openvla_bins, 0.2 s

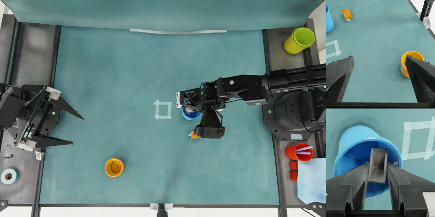R 94 -7 726, -29 21 93, -96 -7 -28, 19. L -229 52 535, 82 40 41, -36 92 -17, 59. Camera 788, 1 -21 -98

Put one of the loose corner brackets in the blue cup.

128 128 129 128 128 129 116 111 148 139 143 106 159 207
